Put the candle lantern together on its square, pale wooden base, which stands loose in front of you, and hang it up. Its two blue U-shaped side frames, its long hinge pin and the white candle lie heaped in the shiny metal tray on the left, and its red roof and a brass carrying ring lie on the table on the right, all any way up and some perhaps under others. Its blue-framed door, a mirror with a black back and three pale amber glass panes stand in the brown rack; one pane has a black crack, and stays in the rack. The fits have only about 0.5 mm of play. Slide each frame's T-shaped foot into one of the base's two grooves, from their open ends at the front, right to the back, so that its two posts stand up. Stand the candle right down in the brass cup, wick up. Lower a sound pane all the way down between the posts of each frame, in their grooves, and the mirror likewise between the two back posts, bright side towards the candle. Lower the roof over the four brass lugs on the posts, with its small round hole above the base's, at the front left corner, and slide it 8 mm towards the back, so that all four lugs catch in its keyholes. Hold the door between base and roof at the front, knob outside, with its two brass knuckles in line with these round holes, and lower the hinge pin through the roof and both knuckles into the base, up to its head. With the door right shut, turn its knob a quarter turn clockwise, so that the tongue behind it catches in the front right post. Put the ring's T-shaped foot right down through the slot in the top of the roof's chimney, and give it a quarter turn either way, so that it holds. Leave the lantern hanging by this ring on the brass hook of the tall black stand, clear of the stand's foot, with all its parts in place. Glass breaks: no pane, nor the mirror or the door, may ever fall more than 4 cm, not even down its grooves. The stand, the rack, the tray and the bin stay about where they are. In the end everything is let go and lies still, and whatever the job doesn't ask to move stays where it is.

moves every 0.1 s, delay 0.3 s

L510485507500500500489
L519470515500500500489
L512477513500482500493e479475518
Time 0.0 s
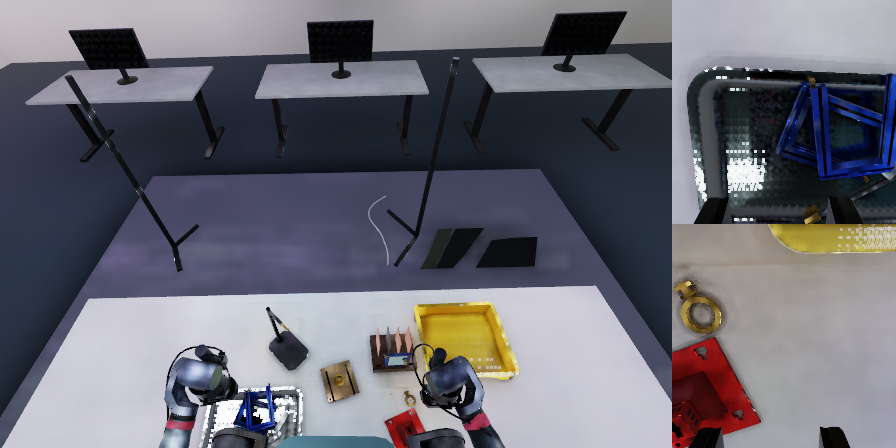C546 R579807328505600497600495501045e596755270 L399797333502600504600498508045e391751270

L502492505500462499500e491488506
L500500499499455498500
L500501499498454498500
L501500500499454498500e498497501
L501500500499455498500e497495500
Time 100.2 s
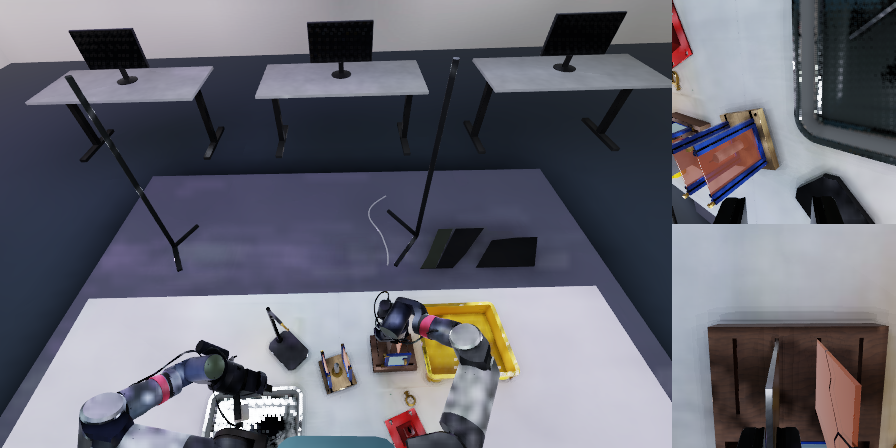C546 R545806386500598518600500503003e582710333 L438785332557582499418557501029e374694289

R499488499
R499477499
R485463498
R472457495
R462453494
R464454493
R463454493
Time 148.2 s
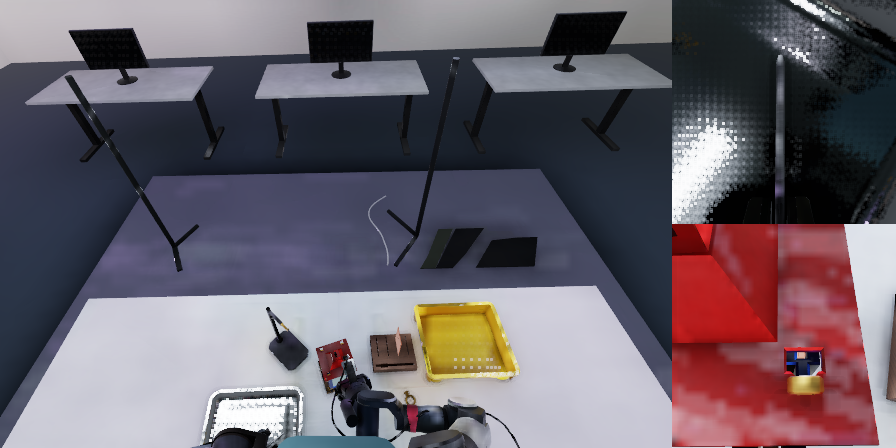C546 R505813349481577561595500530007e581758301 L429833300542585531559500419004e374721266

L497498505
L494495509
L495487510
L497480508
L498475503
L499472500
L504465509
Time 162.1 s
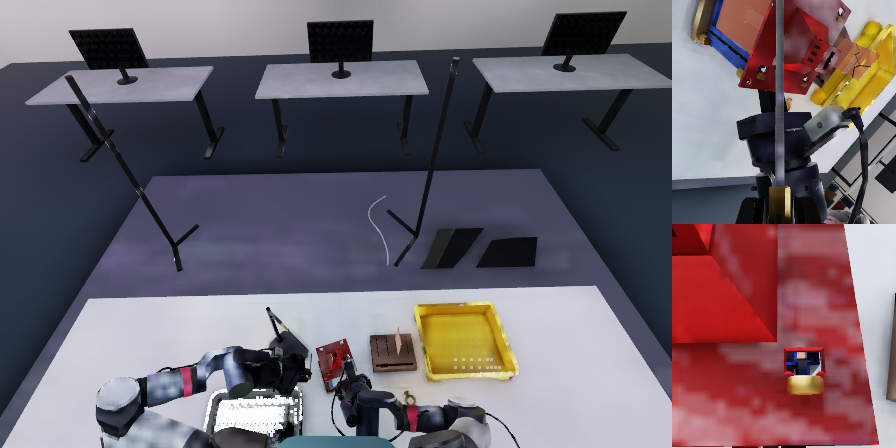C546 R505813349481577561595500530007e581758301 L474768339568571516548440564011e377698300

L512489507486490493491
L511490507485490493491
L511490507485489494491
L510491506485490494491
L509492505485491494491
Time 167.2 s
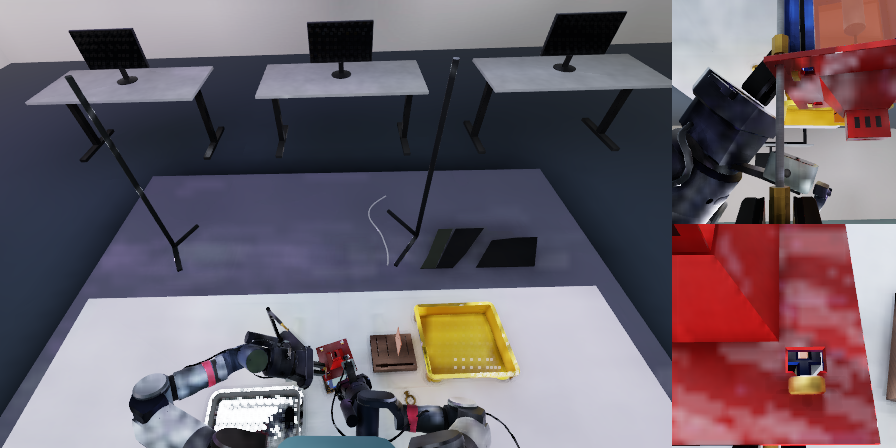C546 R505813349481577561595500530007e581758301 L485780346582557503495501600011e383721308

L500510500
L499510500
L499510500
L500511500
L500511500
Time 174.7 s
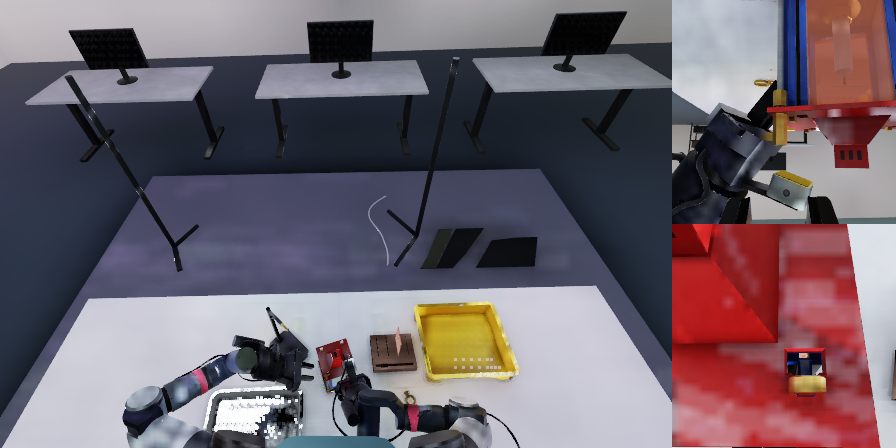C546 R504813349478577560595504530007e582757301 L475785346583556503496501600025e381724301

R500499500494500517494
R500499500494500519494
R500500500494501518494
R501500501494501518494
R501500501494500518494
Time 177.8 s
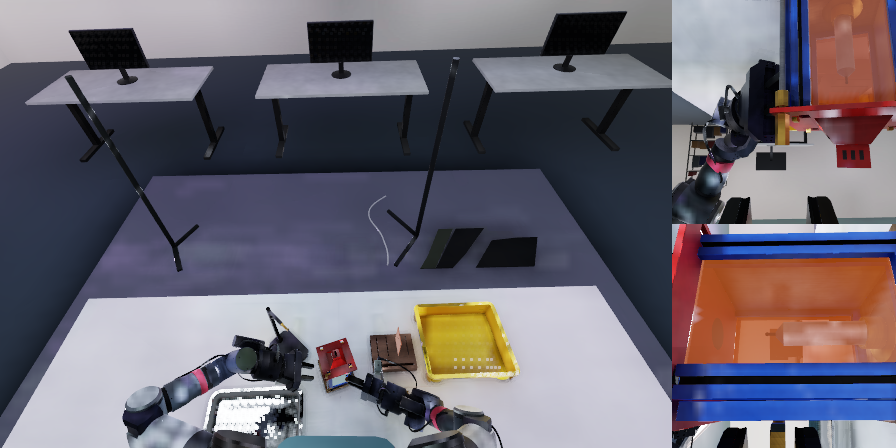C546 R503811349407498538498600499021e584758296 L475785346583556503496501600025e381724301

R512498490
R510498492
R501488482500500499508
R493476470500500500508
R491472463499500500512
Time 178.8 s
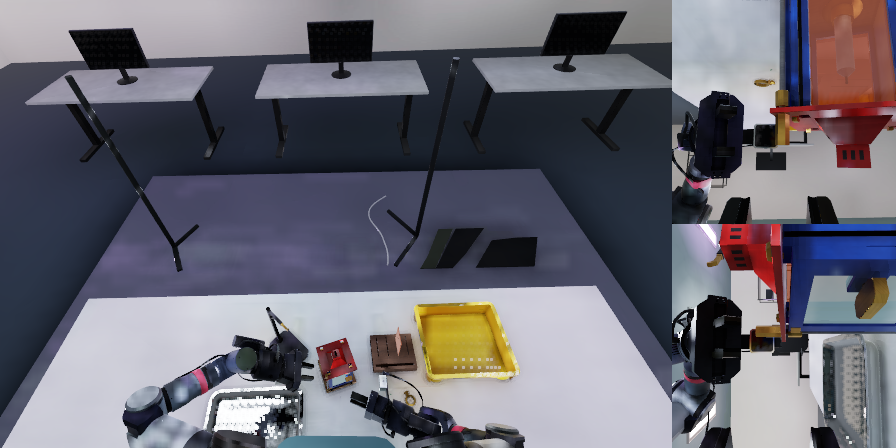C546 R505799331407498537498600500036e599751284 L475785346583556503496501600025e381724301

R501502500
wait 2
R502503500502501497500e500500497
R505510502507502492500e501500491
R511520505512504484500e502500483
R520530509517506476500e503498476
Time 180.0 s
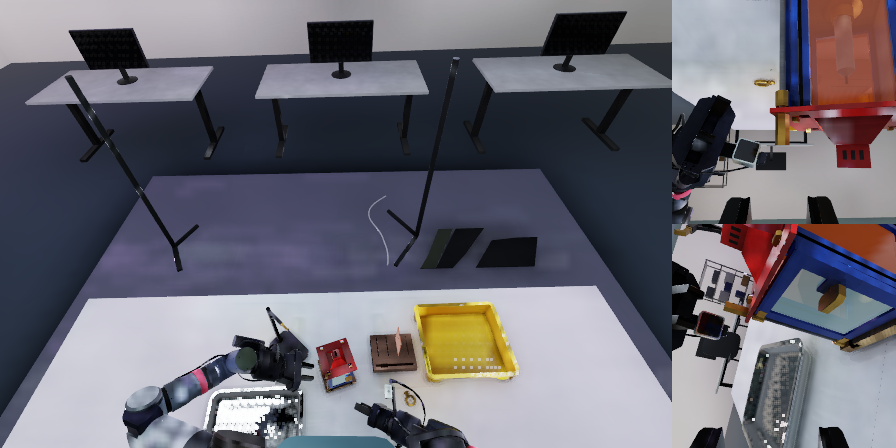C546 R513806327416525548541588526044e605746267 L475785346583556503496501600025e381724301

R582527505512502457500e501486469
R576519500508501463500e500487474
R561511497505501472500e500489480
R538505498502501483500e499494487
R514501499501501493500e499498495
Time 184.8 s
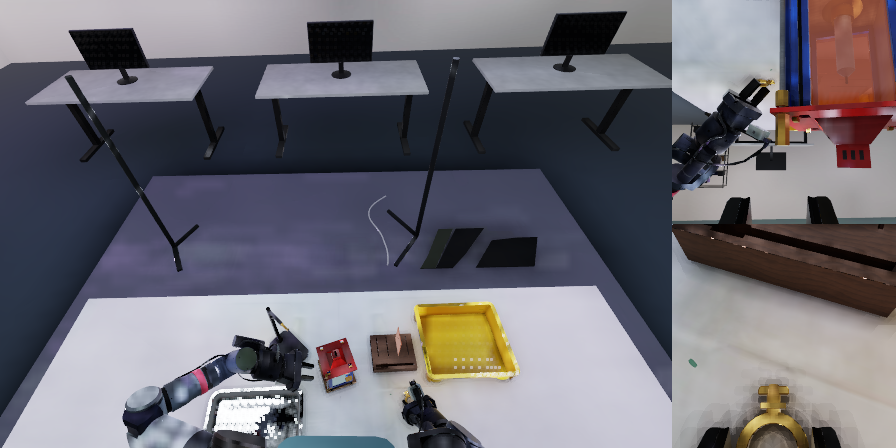C546 R561833338472569567592500539038e602747253 L475785346583556503496501600025e381724301

R482473507
R493491503
hold
hold
hold
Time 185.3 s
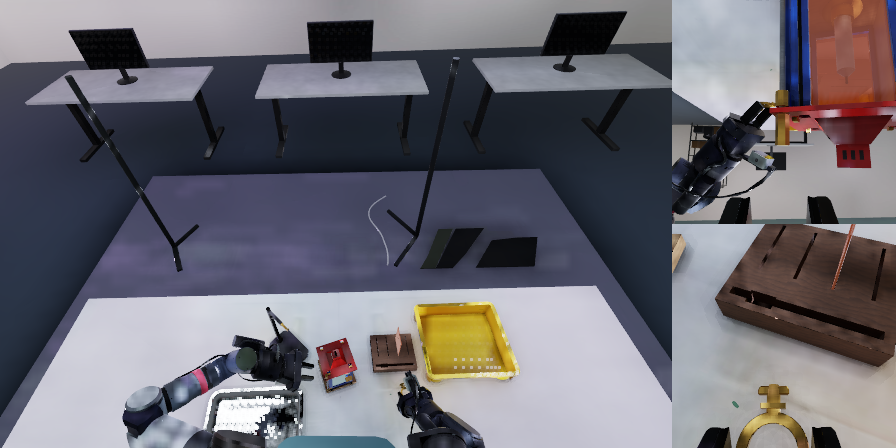C546 R555819341472569567592500539038e607741254 L475785346583556503496501600025e381724301

R500499502500501500490e500501501
R499499506498503502490e500502504
R497499511497506506490e500504510
R495497518496510509490e500505516
R495497521493512510490e500506521
R492495525491513513490e499506525
R489493527490515515490e499506529
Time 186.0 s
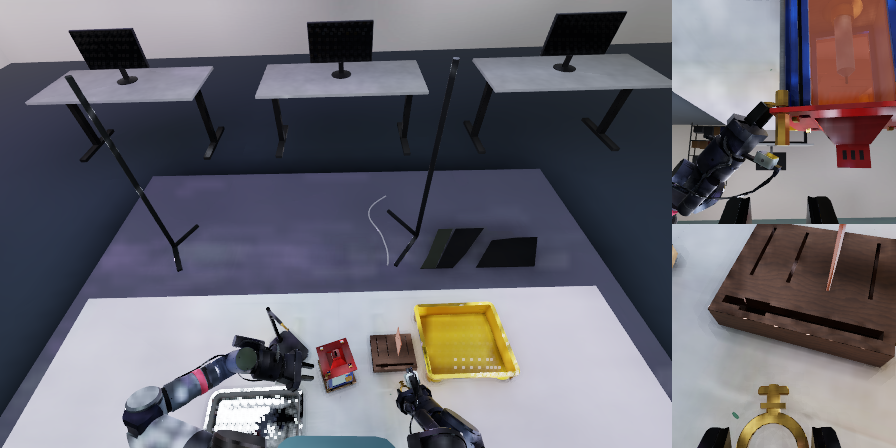C546 R555819344472570566595507532038e607742257 L475785346583556503496501600025e381724301

R486491528488517516490e498505533
R483489528486517516490e497503536
R480486528485517517490e497501539
R476482525484516517490e496498540
R473479522483516517490e495495540
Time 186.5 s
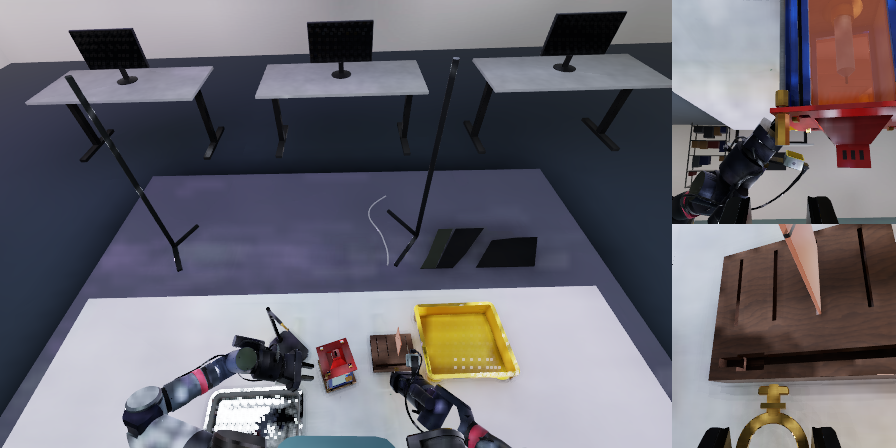C546 R549817356471575560593536500038e606745271 L475785346583556503496501600025e381724301

R471475518482515516490e494493540
R470472514481514515490e493490539
R469468510480513514490e492487538
R469465506480511512490e491485537
R470463502481509510490e491483534
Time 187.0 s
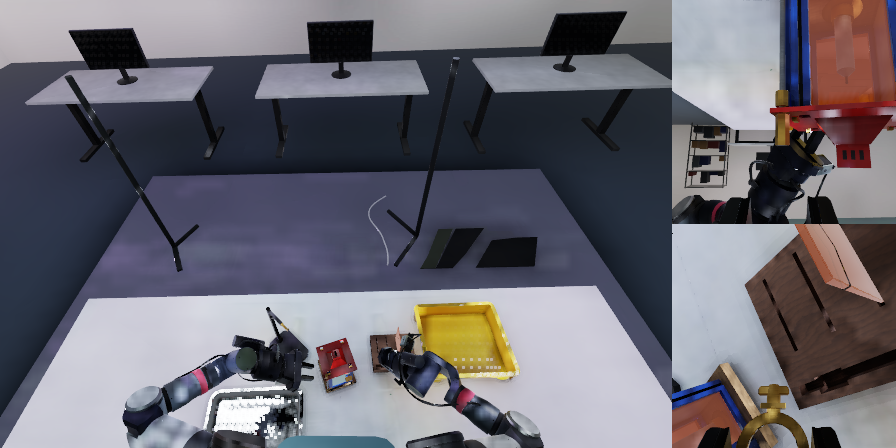C546 R536807365462582543571556458038e604743291 L475785346583556503496501600025e381724301

R473463498481508509490e491482531
R476463494482507507490e492482527
R479465493484506505490e492482524
R481467491486504504490e492483520
R485471491488503503490e493485517
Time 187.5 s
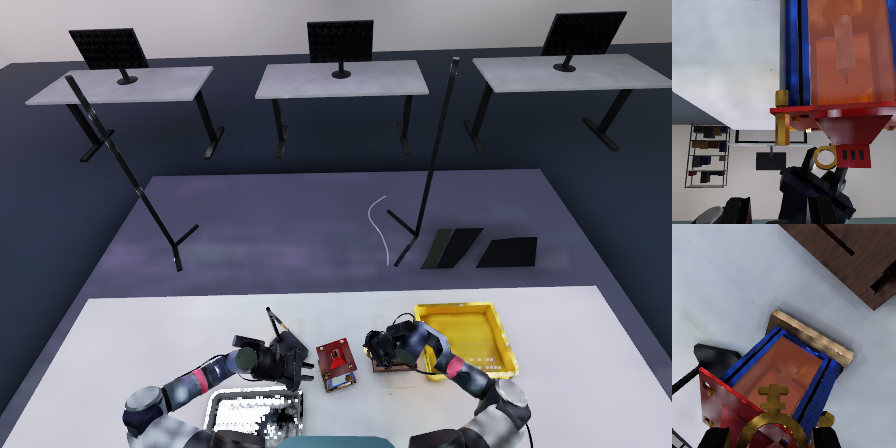C546 R521790365451585520549546426038e600735308 L475785346583556503496501600025e381724301

R489476492491502502490e495487513
R493483495493501501490e496490509
R496490497496501500490e497494506
R498496499e499498502
hold
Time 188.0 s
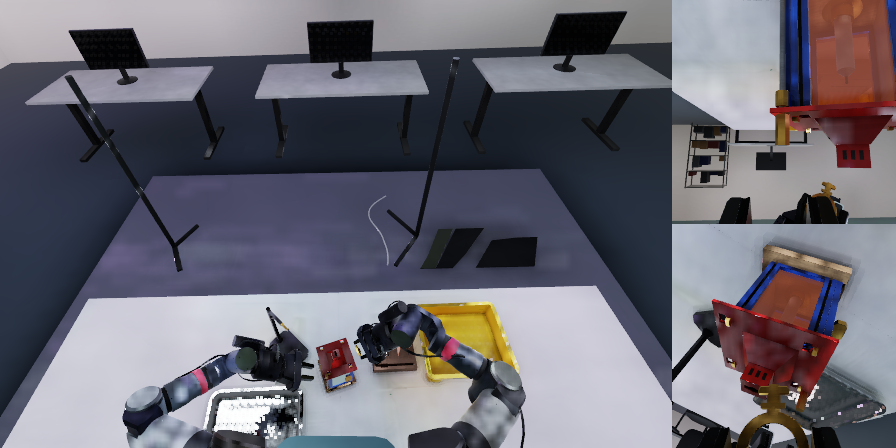C546 R513776361446584504541530414037e597728317 L475785346583556503496501600025e381724301

hold
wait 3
R496501501497500501490e496501503
R486505502491501504490e488504509
R474508504484503508490e477507515
R465509504479505510490e470508518
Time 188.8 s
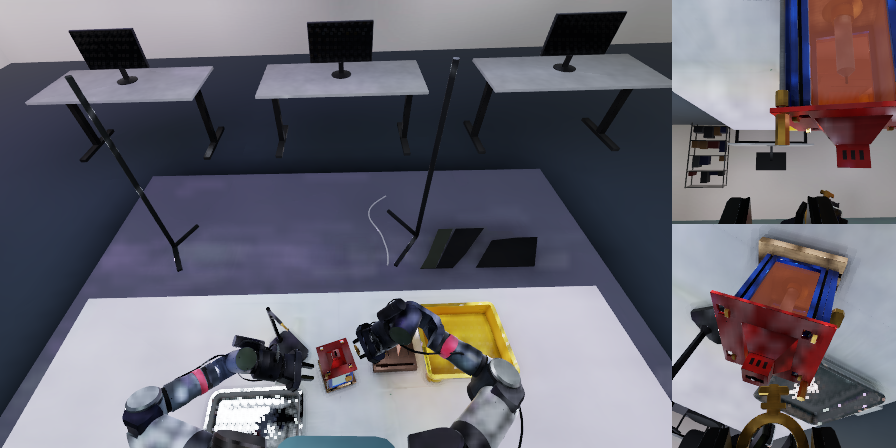C546 R512774360446584502540528413037e595727319 L475785346583556503496501600025e381724301

R463507506479505509490e466507519
R467504506483504508490e469504516
R478502505490503505490e480502510
R491501503496501502490e492501504
R498500501
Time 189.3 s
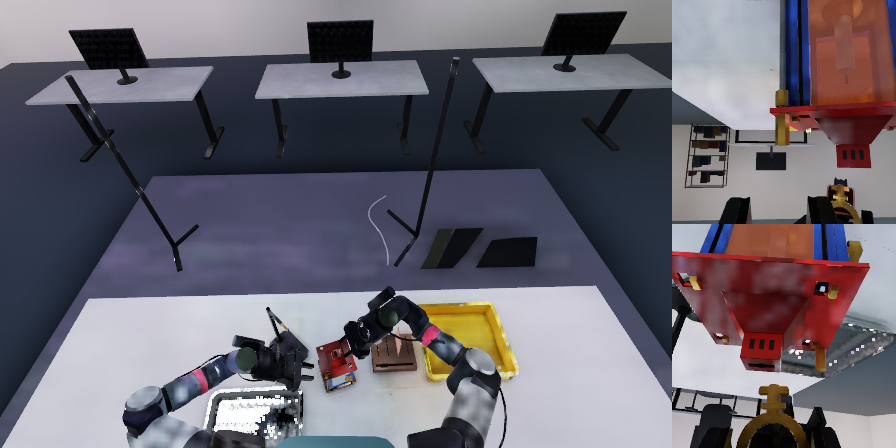C546 R498777362434573481532505405037e584730326 L475785346583556503496501600025e381724301

hold
hold
hold
R499503500
R499505501
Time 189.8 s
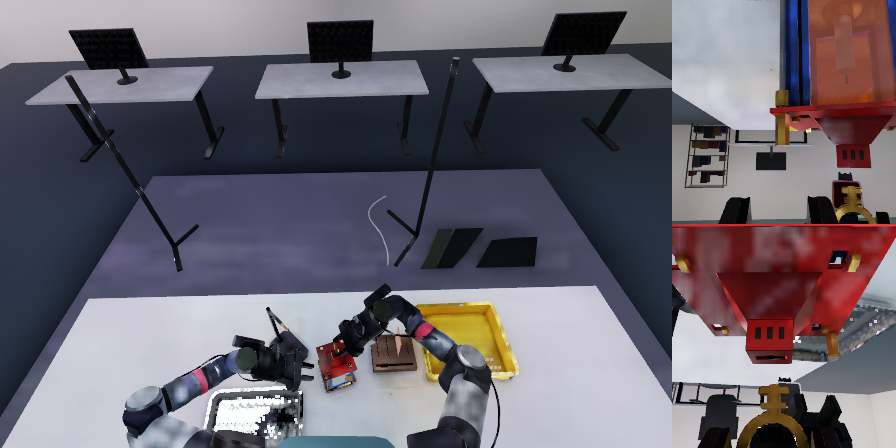C546 R494778363432570478531500405037e580730328 L475785346583556503496501600025e381724301

R499506501
R499505501
R499505500
R499505500501500500490
R500504500
R500503500
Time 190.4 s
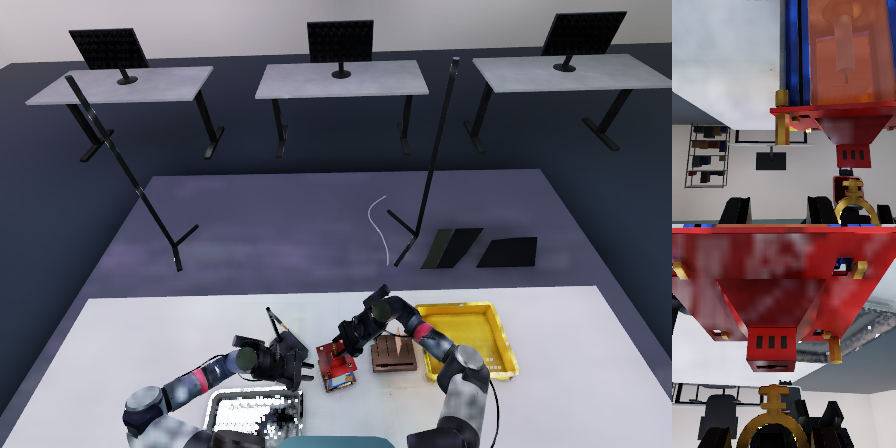C546 R494780363432569478531500405037e579731328 L475785346583556503496501600025e381724301

R499503500
R499504500
R500504500
R500503500
R500503500
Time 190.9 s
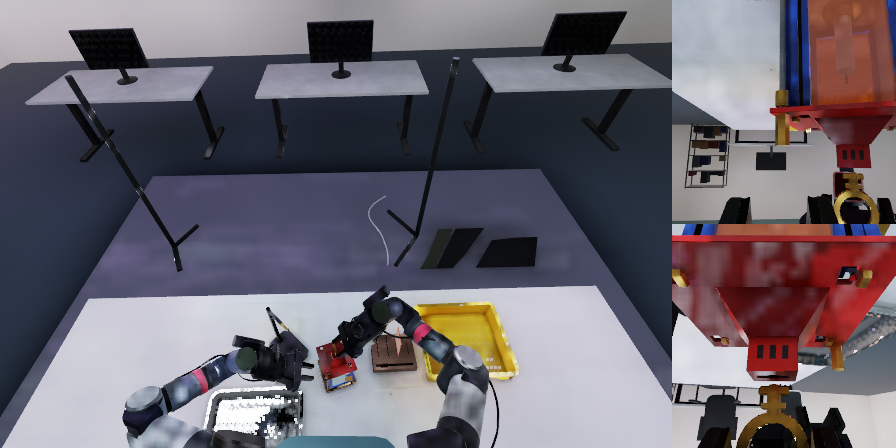C546 R493781363432570478531501405037e579732328 L475785346583556503496501600025e381724301

R500503500
R501503501
R500503501
R500503500
R500503499
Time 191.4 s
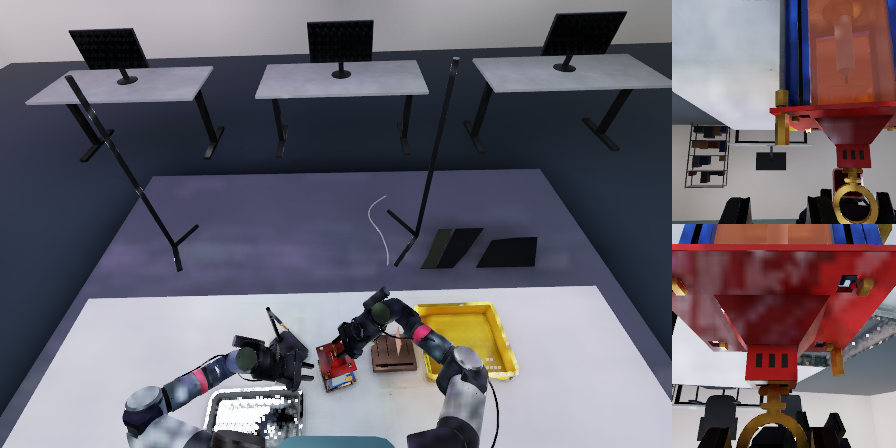C546 R493782363432570478531501405037e578732328 L475785346583556503496501600025e381724301

R500503500
R500503500
R500504500
R500503500
hold
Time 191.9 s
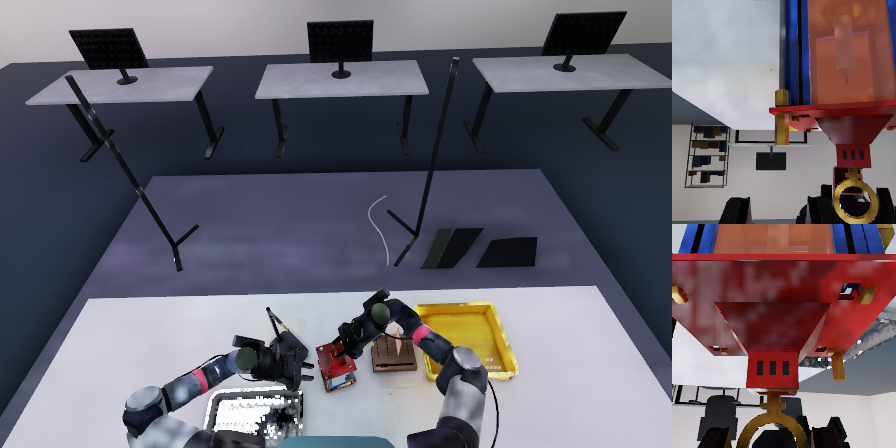C546 R493783363432570478531501405037e578733328 L475785346583556503496501600025e381724301

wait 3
R500501500500500500514
R500500500500500500509
R510484503500500500508
R520469507
R515475508
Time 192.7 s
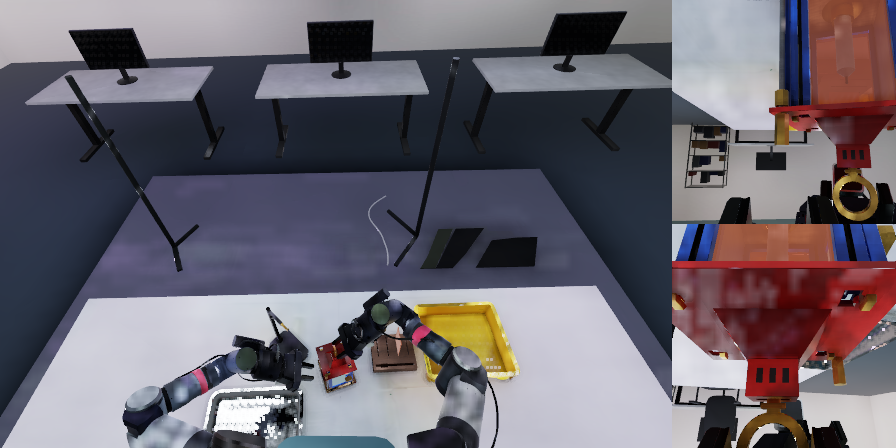C546 R493784363432570478531501405040e578733327 L475785346583556503496501600025e381724301

R505491503
hold
hold
hold
R504501499502499499500e503499499
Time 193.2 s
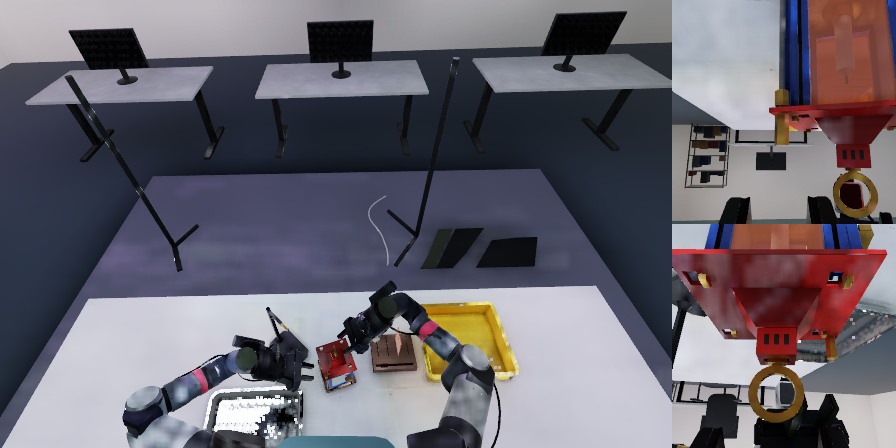C546 R498777365431570478531501405045e582729327 L475785346583556503496501600025e381724301

R515507496506496497500e510499495
R530516493511491493500e519497491
R544522488516486490500e527495486
R555525482519482487500e533492481
R563526477520478485500e537489476
R567524473520474483500e537485473
R568521468519471482500e536481471
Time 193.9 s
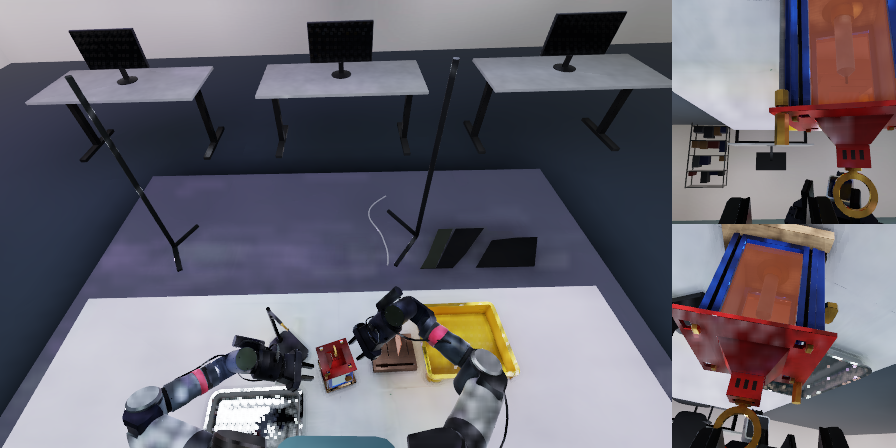C546 R512783361443581483547514413045e590727323 L475785346583556503496501600025e381724301

R566516465516469482500e533478470
R561510463513469483500e529476471
R553504464511470485500e524474472
R544501466508472487500e519475476
R534498471505476489500e514478481
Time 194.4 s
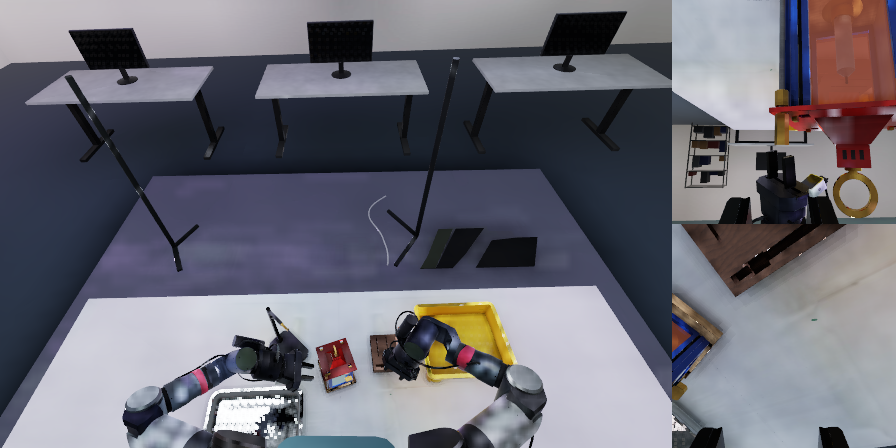C546 R545794345478597493588517455045e607719309 L475785346583556503496501600025e381724301

R524497478503482492500e509483486
R514498486502489495500e505490491
R506500494501496498500e502496496
R501500499
hold
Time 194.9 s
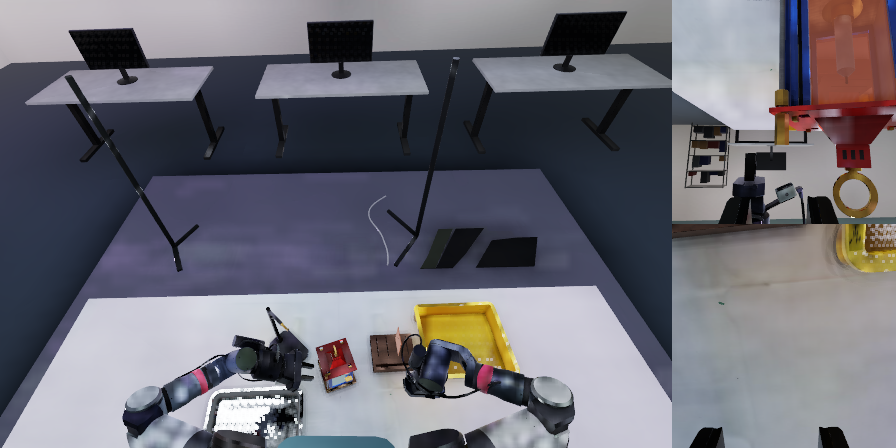C546 R563793332498600499600502495045e615708299 L475785346583556503496501600025e381724301

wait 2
L503494503498499507500
L506488506496497515500
L511482512498498518506
L513483514498499518506
L514486513499499515507
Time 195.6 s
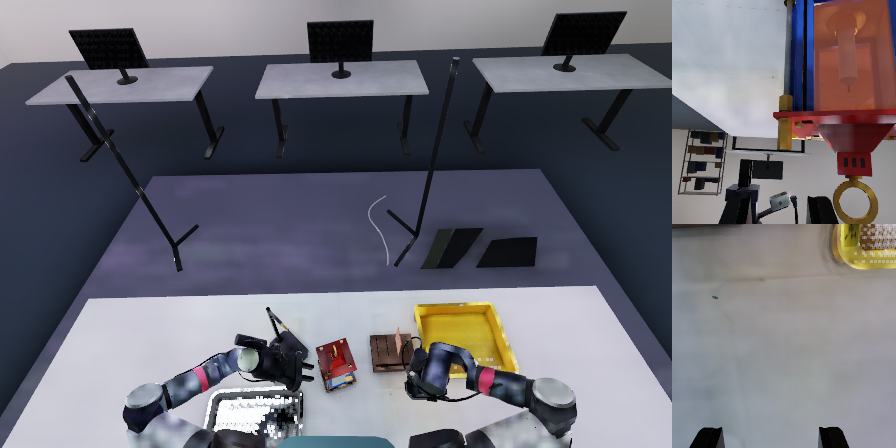C546 R564793330500600500600500498045e616707298 L475785345580560502494504600025e381722302

L514488511500499511500
L512491508499499510500
L511492508499500508500
L511493509499500508500
L511494509499498509500
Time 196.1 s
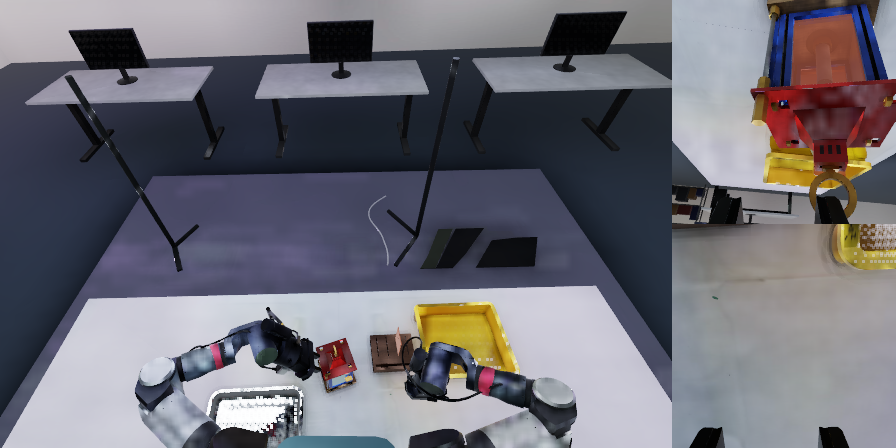C546 R564793330500600500600500499045e616707298 L480779351558582502486507599033e389714317

L512493509499498510500
L511493509499499509500
L508495506500500505500
L507496505500499505506
L507497506499498507506
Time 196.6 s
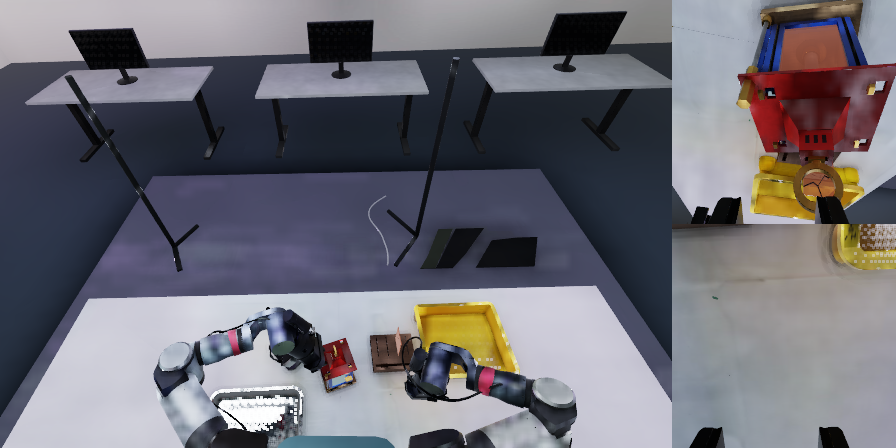C546 R564793330500600500600500499045e616707298 L485776355543590501482507598033e399713327

L509495507500499507500
L508496506500499506500
L507497505499499506500
L506498504499499505500
L506498504500499505500
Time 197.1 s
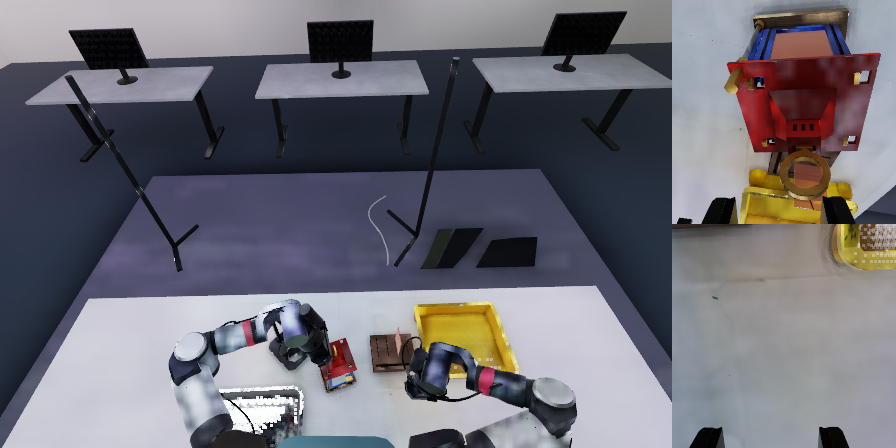C546 R564793330500600500600500499045e616707298 L488774358533595501479506598039e407711333

L505498503500499505500
L505498503500499505500
L505499504500499505500
L505499504500500505500
L504498503500500504500
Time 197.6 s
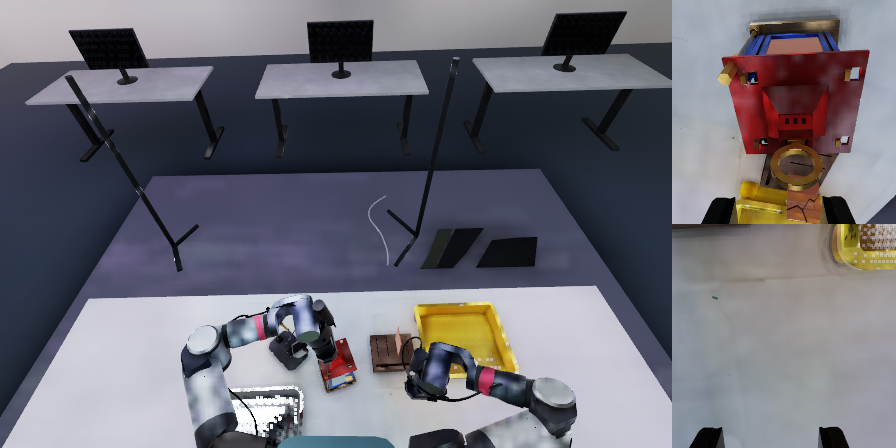C546 R564793330500600500600500499045e616707298 L490773360524597501476505597039e414710336

L504498502500499504500
L503499502499499504500
L504499502
L503500501500500503507
L502501501500499504507
